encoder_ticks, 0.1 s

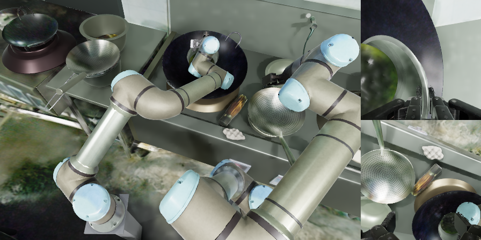R joints 45 -126 111 -96 -70 -40, 378 -364 410, 47 2 -88, -1 100 2, 88. L joints 47 -34 50 -154 -56 64, 894 -144 219, 83 -1 -55, 55 -1 83, 11. Camera -179 7 988, 56 -1 -83, 0 -100 2
2565,614,3311,955,1246,1590,88,2579,1660,2616,297,1410,2774,11

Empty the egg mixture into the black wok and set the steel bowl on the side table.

2565,614,3311,955,1246,1590,88,2568,1683,2624,144,1451,2846,0
